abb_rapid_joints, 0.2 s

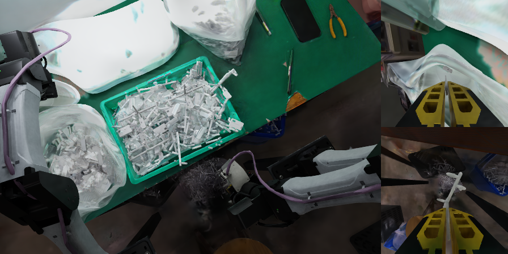R joints 91 83 25 -19 15 75, 38 -92 -30, 25 21 -95, 26 -96 -14, 4. L joints -11 143 133 -63 -33 8, 551 296 87, 34 49 -80, -12 -82 -56, 4. Camera 152 0 749, 15 -8 -99, -48 -88 0
T_ROB_R: MoveAbsJ [90.9,83.4,24.7,-19.2,14.6,75.2], vmax, fine, tool0;
T_ROB_R: g_MoveTo 4.1;
T_ROB_L: MoveAbsJ [-10.9,143.0,133.3,-63.2,-33.2,7.5], vmax, fine, tool0;
T_ROB_L: g_MoveTo 3.7;

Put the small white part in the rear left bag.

T_ROB_R: MoveAbsJ [89.3,96.9,21.4,-1.3,11.7,72.7], vmax, fine, tool0;
T_ROB_R: g_MoveTo 0.0;
T_ROB_L: MoveAbsJ [-10.0,144.7,132.8,-62.2,-33.4,8.0], vmax, fine, tool0;
T_ROB_L: g_MoveTo 0.0;
